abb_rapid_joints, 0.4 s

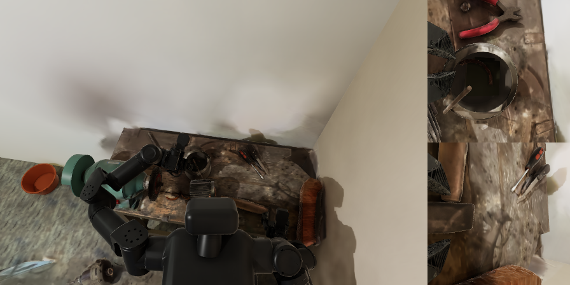R joints 63 -20 -17 -162 -49 42 -37, 248 -292 60, 71 -15 -69, -21 -98 -1, 64. L joints -66 49 -62 -109 140 53 78, 465 142 134, 38 -10 -92, -28 -96 -1, 18. Camera -141 -29 1297, 54 3 -84, 3 -100 -1
T_ROB_R: MoveAbsJ [62.7,-20.3,-16.7,-161.8,-48.7,41.5,-36.5], vmax, fine, tool0;
T_ROB_R: g_MoveTo 63.7;
T_ROB_L: MoveAbsJ [-66.2,49.5,-61.6,-108.6,139.9,53.5,78.0], vmax, fine, tool0;
T_ROB_L: g_MoveTo 17.9;

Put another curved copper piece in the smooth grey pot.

T_ROB_R: g_MoveTo 64.7;
T_ROB_L: MoveAbsJ [-48.3,75.5,-57.3,-145.3,121.3,37.3,66.7], vmax, fine, tool0;
T_ROB_L: g_MoveTo 29.0;
